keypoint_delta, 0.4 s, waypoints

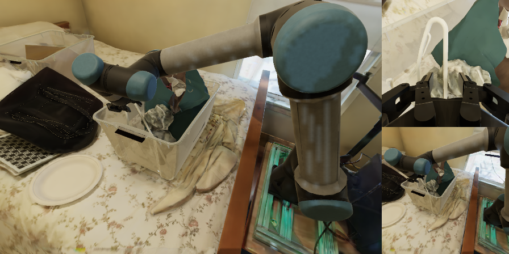R -196 429 608, 15 79 60, 86 -40 32, 40. Camera 715, 5 65 76, 100 -8 0

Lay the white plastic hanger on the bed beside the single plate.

R508542533495503498503499501
